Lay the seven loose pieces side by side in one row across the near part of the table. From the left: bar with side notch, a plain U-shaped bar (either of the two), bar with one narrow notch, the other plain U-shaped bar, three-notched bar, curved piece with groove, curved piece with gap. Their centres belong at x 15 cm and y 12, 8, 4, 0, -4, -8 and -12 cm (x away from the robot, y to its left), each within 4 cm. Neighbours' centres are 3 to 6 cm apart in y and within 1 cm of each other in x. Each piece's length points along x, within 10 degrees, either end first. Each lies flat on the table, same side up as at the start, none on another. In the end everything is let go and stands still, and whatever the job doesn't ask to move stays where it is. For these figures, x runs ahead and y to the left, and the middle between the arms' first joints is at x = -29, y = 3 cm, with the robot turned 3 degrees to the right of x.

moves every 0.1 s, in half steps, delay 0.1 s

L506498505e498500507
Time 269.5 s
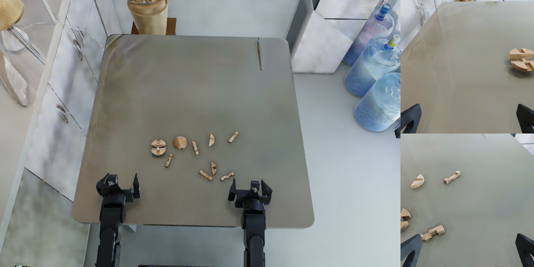C563 R545775340501536593600503498099e553771219 L430774344499536593600500501099e419771224

L531496517498506494500e492500526
L565488539496514491500e483498556
L589478558493520490500e472494589
L606480563490524493500e466486610
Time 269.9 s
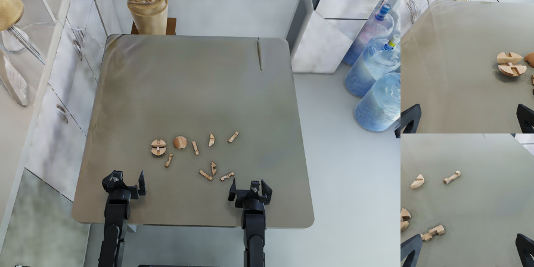C563 R545775340501536593600503498099e553771219 L438772348506538592600495496100e417770230

L617488554485528497500e463476619
L620502544477530500500e460466626
L605510535475528507500e462454628
L587520524473524513500e462444625
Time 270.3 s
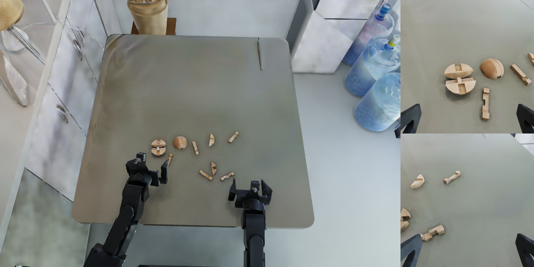C563 R545775340501536593600503498099e553771219 L464769358525550583597488478099e410764255

L563534513470520520500e465438615
L536542505471516525500e468436600
L510544503474510525500e472438585
L491540502477506525500e477444568
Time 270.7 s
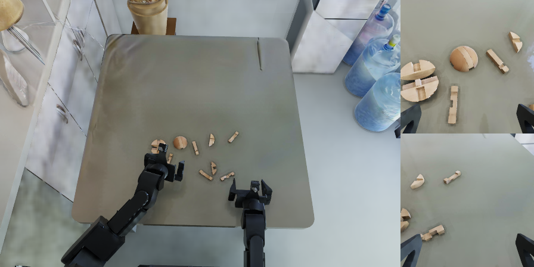C563 R545775340501536593600503498099e553771219 L475774359528566570595492469099e406755274

L482534503481502522500e481454550
L482522503490500513500e487470530
L487514503495500506500e491486512
L486512501
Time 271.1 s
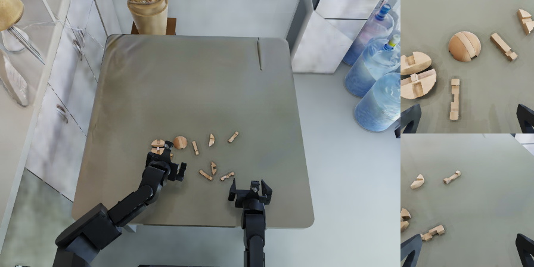C563 R545775340501536593600503498099e553771219 L474778359522575563595499468099e403747283

L488510501
L488510501
L488510501
L491508502
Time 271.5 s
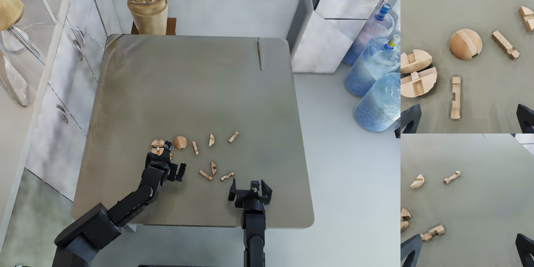C563 R545775340501536593600503498099e553771219 L473779359521575562595500468099e403747283

L494502502
hold
hold
hold
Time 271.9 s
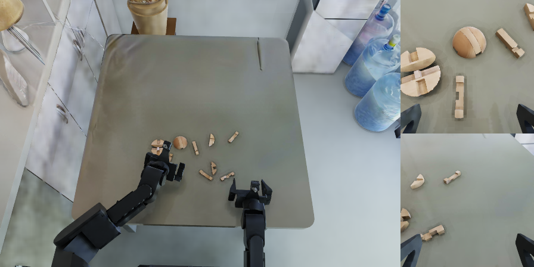C563 R545775340501536593600503498099e553771219 L472779359521576562595500468099e402747283

hold
hold
L500506500500500500460
L497510500500500500460
L497514500498500501460
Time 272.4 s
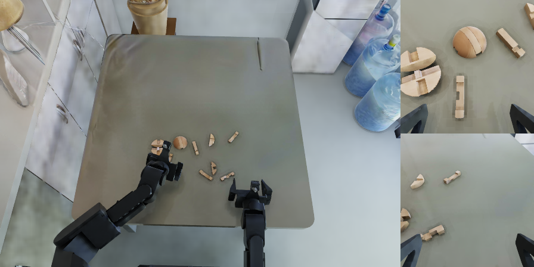C563 R545775340501536593600503498099e553771219 L472779359521576562595500468075e402747283

L496516498498500501477
L496518498500500500493
L495520496
L494522495
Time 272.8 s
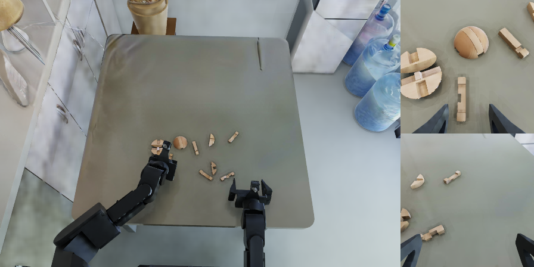C563 R545775340501536593600503498099e553771219 L472780360521575562595500468042e402747283

L494524492
L492530493
L494532495
L491532494
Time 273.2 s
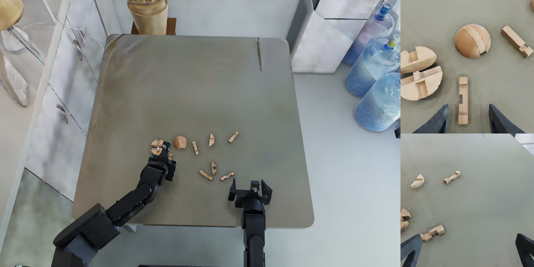C563 R545775340501536593600503498099e553771219 L471783361521575563595501468042e402747283

L492528493
L494526495
L494522495
L494520495
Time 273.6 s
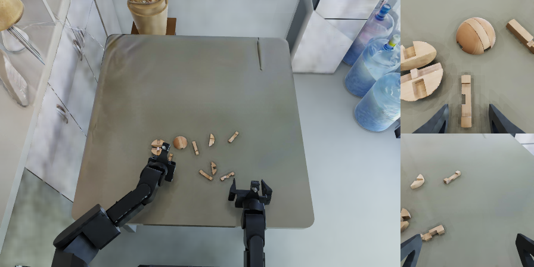C563 R545775340501536593600503498099e553771219 L470786361521575562595501468042e402747282

L495520494
L496518495
L497514492
L500510493
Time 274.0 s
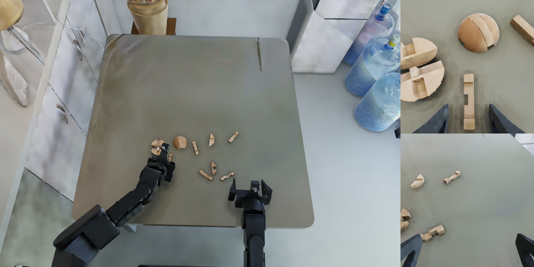C563 R545775340501536593600503498099e553771219 L470787361520576562595501468042e402748282

L500508493
L500508493
L500510493
L501508494
L500502497
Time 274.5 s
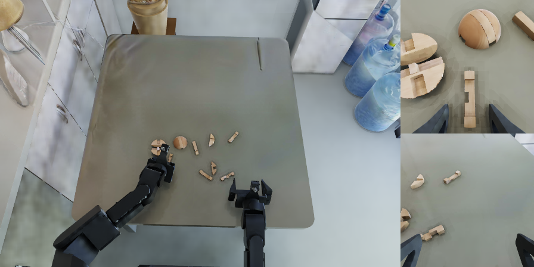C563 R545775340501536593600503498099e553771219 L469789361520576562595501468042e402748281

L503498500
hold
hold
L502500499500500500465
L502500499500500500465
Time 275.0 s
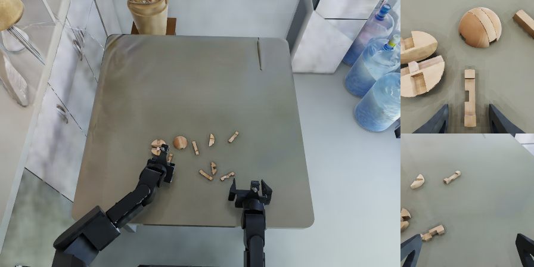C563 R545775340501536593600503498099e553771219 L469789360520576562595500468035e402748281

L502500499500500500479
hold
hold
hold
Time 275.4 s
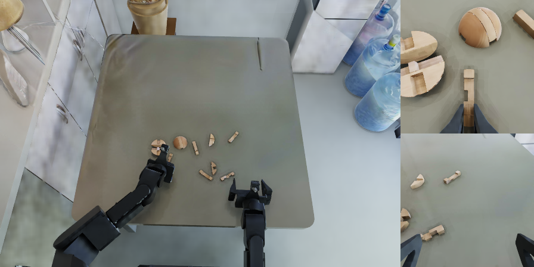C563 R545775340501536593600503498099e553771219 L469789360520576562595500468010e402748281

L498476504500496500500
L496450508500492500500
L495442484502488499500
L499436463506486498500
L497452440506488495500
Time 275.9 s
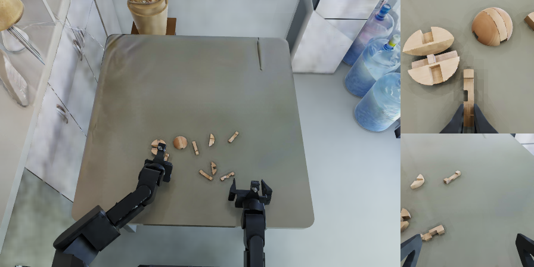C563 R545775340501536593600503498099e553771219 L466784358513578561598501478010e401748280

L486480425503490498500
L480496425500492500500
L484496429502492499500
L486494435504492499500
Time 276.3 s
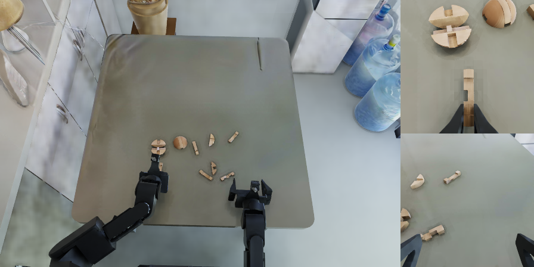C563 R545775340501536593600503498099e553771219 L462780345506577564599501490010e398752273

L489502440502494499500
L492510453500492500500
L493510468502490499500
L498512474500492497500
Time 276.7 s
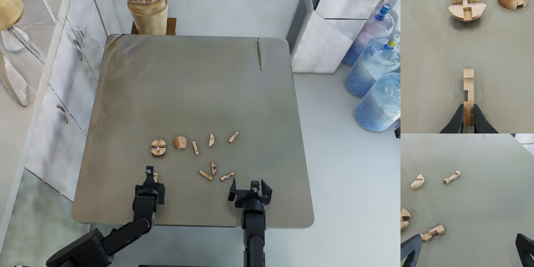C563 R545775340501536593600503498099e553771219 L459783337501577564600501497010e397754267

L503508480
L508504491502498499500
L510502497
L513508497502498499500
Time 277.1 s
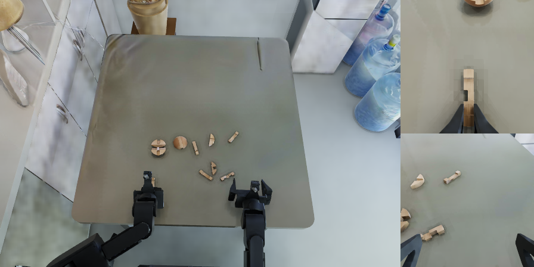C563 R545775340501536593600503498099e553771219 L457785334499576564600501502010e398756264

L509516496502496499500
L506514498
L503516498
L501512502
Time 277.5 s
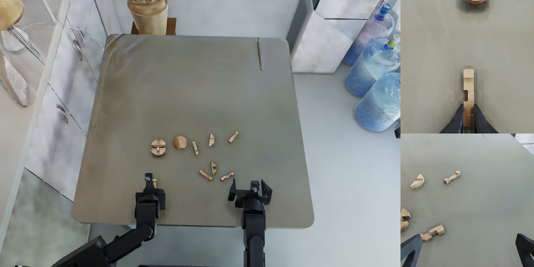C563 R545775340501536593600503498099e553771219 L458787333498576565600500503010e399757263

L503510500
L503508500
L504504502
L504502502
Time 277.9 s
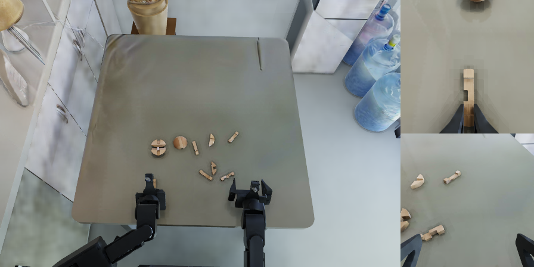C563 R545775340501536593600503498099e553771219 L458788333498576565600500503010e399758263

hold
hold
hold
hold
hold
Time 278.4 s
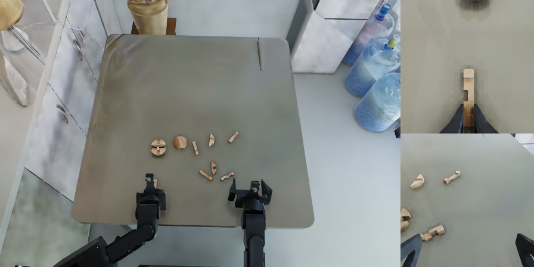C563 R545775340501536593600503498099e553771219 L459789333498576565600500503010e400758263

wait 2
L498500501500500500526
L498500501499500498526
L498500501500500500518
hold
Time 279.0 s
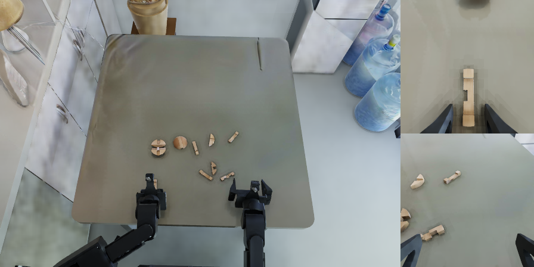C563 R545775340501536593600503498099e553771219 L459789333498577564600499503033e400758263

hold
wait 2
L495474504500504500500
L493450508500508500500
L518438517504520499500
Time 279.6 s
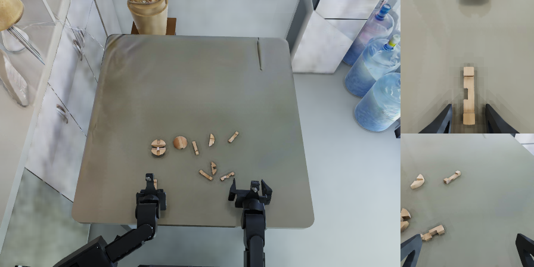C563 R545775340501536593600503498099e553771219 L458788333498579562600500502034e399757265

L548438516507528500500
L573464510503528498540
L581478514502526496540
L581486516500522497537
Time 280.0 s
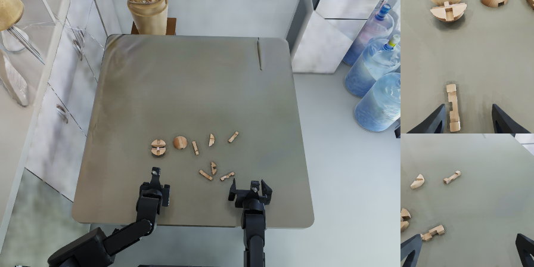C563 R545775340501536593600503498099e553771219 L469780336510577563599500484068e400754271

L573492522502520499517
L570500522500520500507
L566502520500518500500
L569498521500520500500
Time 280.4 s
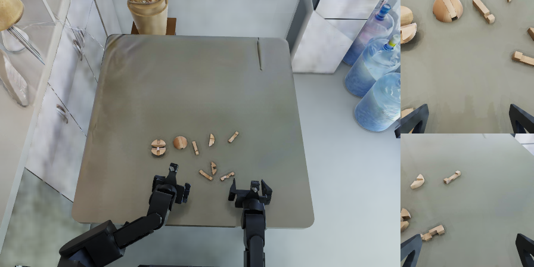C563 R545775340501536593600503498099e553771219 L481779339518576562596500472084e406753277

L570498522500520500500
L565498523500518500500
L564500521498518501500
L557502519500516503500
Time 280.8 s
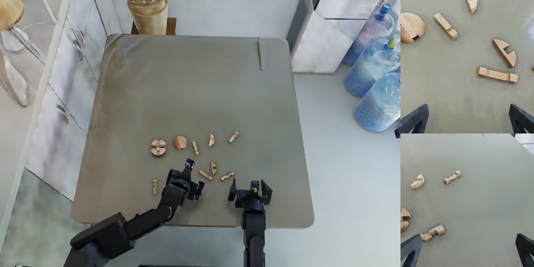C563 R545775340501536593600503498099e553771219 L494779343527576559591500459084e414752282

L552502518501514502500
L543502513500512500500
L524502509500506500500
L522502509500508500500
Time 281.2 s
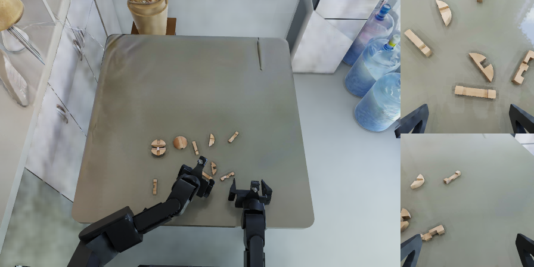C563 R545775340501536593600503498099e553771219 L503780346532576557587500451084e420750287

L525502506498510501500
L522500509500508500500
L520498507500508500500
L516502505500508500500
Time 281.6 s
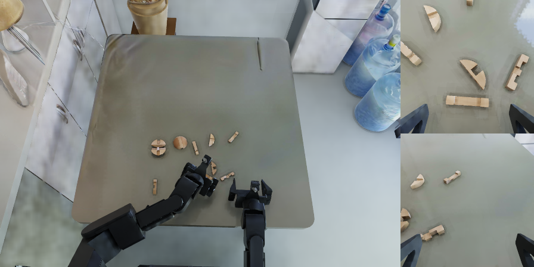C563 R545775340501536593600503498099e553771219 L507781347535576554584500445084e421749288

L516500505500508500500
L518498507500508500500
L516498505
L510496503
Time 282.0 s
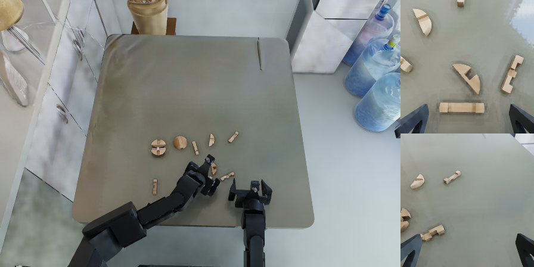C563 R545775340501536593600503498099e553771219 L509781347537576553581500442084e422749289

L507498500
L504496499
L504496499
L504496499
L504496499
L504496499
L503496500
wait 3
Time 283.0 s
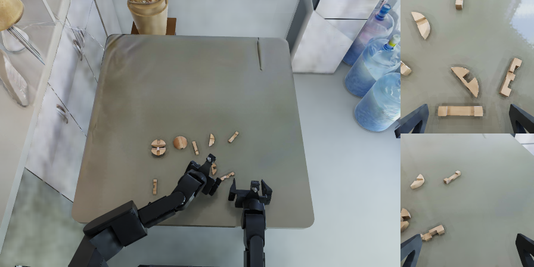C563 R545775340501536593600503498099e553771219 L510781348538576553581500441084e423748290

hold
L496512501500500500486
L490522503500500500486
L485528504498500501492
L481532505
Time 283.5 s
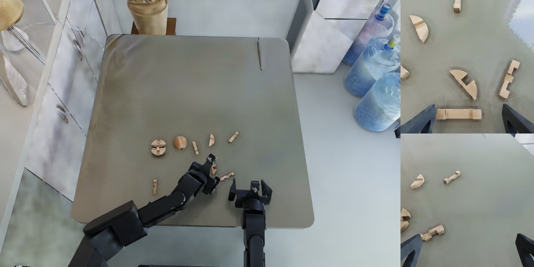C563 R545775340501536593600503498099e553771219 L511781348540575553580500440069e423748290

L479534506
L478536504497496502500
L478536501495496504500
L479536499495496504500
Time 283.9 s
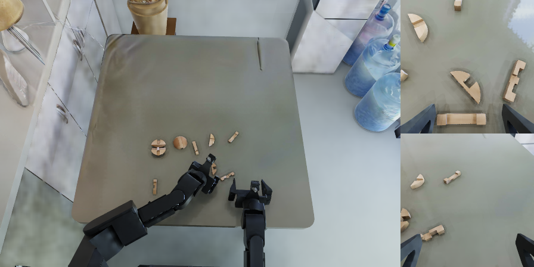C563 R545775340501536593600503498099e553771219 L511784349540575553580500440069e423748290

L482530499
L483530498
L483528498
L482526496
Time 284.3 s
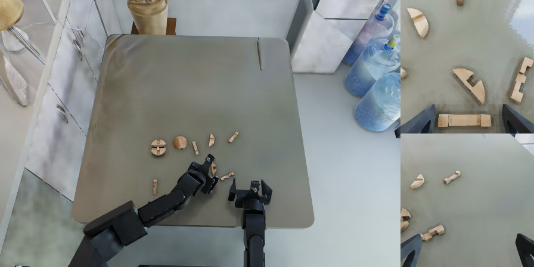C563 R545775340501536593600503498099e553771219 L510786350539575553580500440069e423748290

L484522495
L485520497
L485520497
L485520497
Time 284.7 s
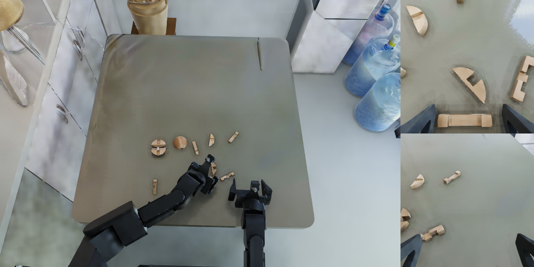C563 R545775340501536593600503498099e553771219 L510787350539575553580500440069e423749290

L488516497
L490508500
L494502502
L496500501
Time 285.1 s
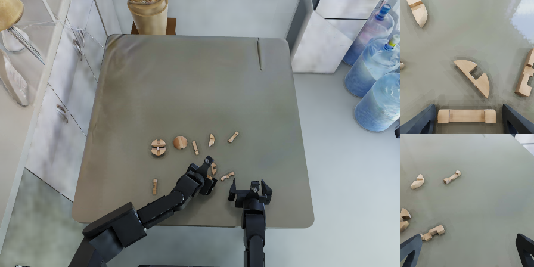C563 R545775340501536593600503498099e553771219 L508789349538576552581500441069e422749289

hold
hold
hold
hold
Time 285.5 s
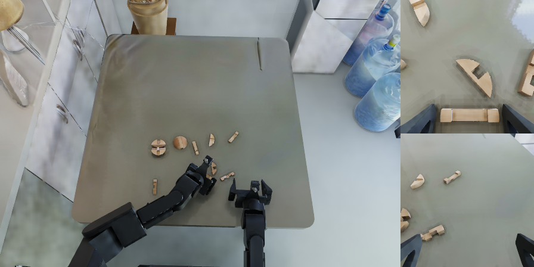C563 R545775340501536593600503498099e553771219 L508789349538576552581500441069e422749289

L502498499500500500480
L500498500500500500480
L503498500502502499490
L503498500502502499493
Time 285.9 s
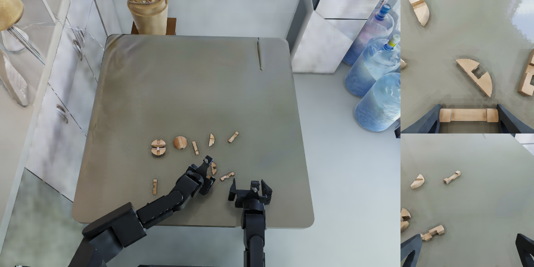C563 R545775340501536593600503498099e553771219 L508789349538576552581500441057e422749289

L500500500500500500493
L500500500500500500493
L498474504500504500490
L495450506500508500490
L481442502502522499490
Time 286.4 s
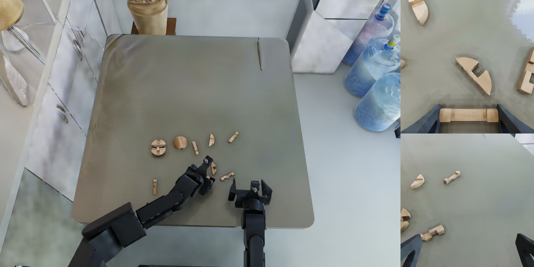C563 R545775340501536593600503498099e553771219 L507788348538578549580499439057e418748289

L475434497508536497490
L448452492507536500490
L433468488504534499490
L451474495506522498490
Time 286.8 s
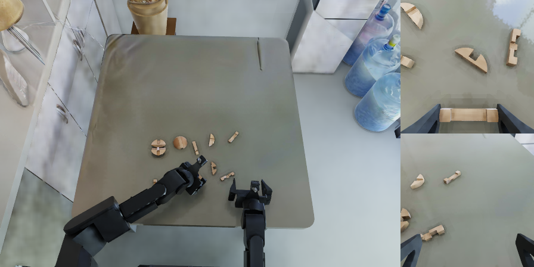C563 R545775340501536593600503498099e553771219 L498783344550578537561498421057e406742290

L450476498506522498490
L456476486505532496490
L452480496506522501490
L442486499504520502490
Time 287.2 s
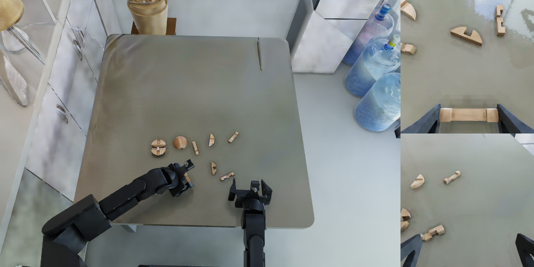C563 R545775340501536593600503498099e553771219 L489781342556577531549499413057e395737289

L451486482503534498490
L451494495504522502490
L442502504502518506490
L454508495501526502490
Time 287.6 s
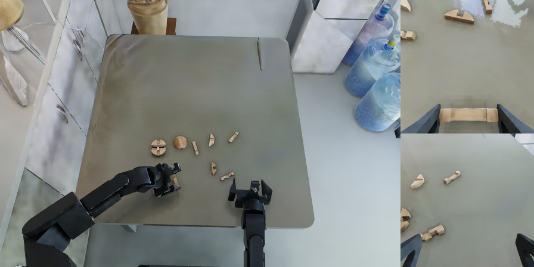C563 R545775340501536593600503498099e553771219 L479780338562576519529500404057e385729287

L456508501501520502490
L453518511502518506490
L468522507501522504490
L474522509501518504490
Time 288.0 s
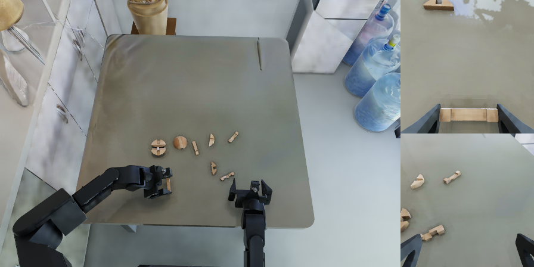C563 R545775340501536593600503498099e553771219 L473782335565575507511499401057e382725288

L481516515502510503490
L494512512501506502490
L501512512
L503514510501504502490
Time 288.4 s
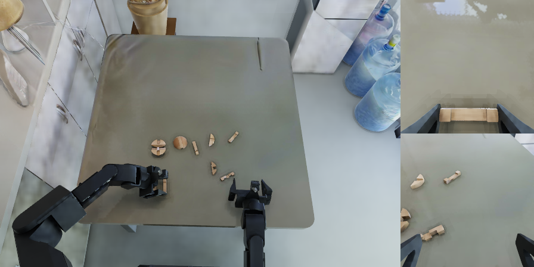C563 R545775340501536593600503498099e553771219 L469785335565576504506500400057e383724289

L509512508501506502490
L509506508
L510504510
L509506508
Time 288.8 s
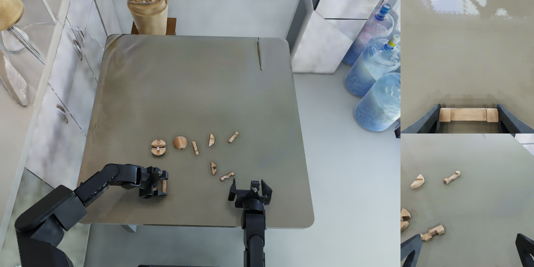C563 R545775340501536593600503498099e553771219 L469788335564577502504499400057e384724290

L509504508
L509502506
L509500506
L509500506
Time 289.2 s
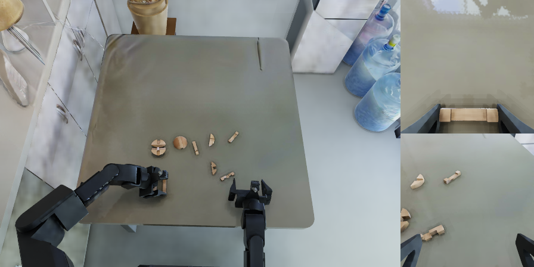C563 R545775340501536593600503498099e553771219 L469789336564577503505500400057e384724290

L509500506
L509498506
L508498504
L502498503
hold
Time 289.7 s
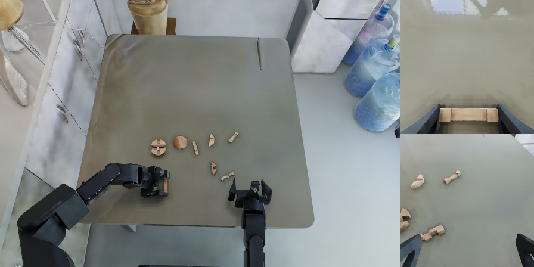C563 R545775340501536593600503498099e553771219 L470789336564577502504500400057e385724291

hold
hold
hold
hold
L500500500500502500526
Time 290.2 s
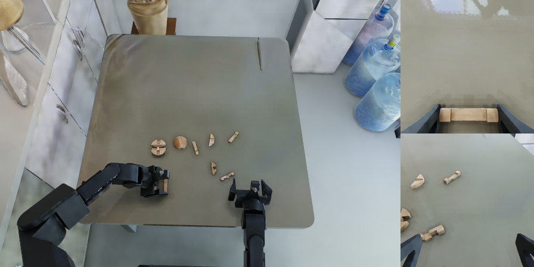C563 R545775340501536593600503498099e553771219 L470789337564577503504500400057e385724291

L500500500500502500526
L501500502500500500519
hold
hold
